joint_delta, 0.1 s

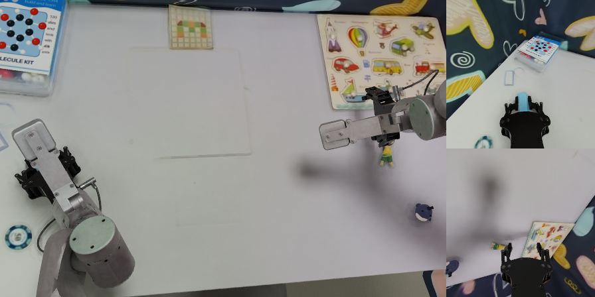R joints 66 55 -90 -104 -19 40 60, 445 -266 57, 35 -11 -93, 92 25 31, 70. L joints 24 10 4 -119 -36 30 50, 373 331 21, 67 43 -60, 54 -84 0, 27. Camera 133 195 821, 30 -20 -93, -7 -98 19

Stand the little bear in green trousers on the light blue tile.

R566500462562493261581500 L500504501501496497501493
